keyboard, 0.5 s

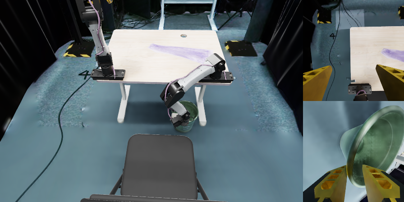R 224 1184 833, 9 88 47, 20 -48 85, 32. L -301 429 1137, 4 88 47, 100 -1 -5, 94. Camera 1383, -2 75 66, 100 2 0

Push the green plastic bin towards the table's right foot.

-
